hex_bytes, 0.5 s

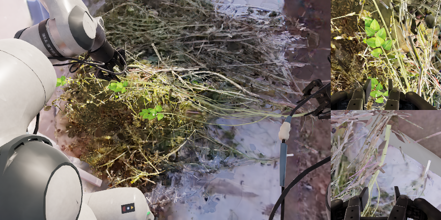R 432 690 329, -32 94 8, 29 18 -94, 48. L -239 598 457, 17 99 -2, 63 -10 77, 33. Camera 915, -10 89 45, 99 11 0

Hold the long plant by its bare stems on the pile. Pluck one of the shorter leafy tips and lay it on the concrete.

8DA782B3B81153FC8E99C91C8759F68615A5324CD6
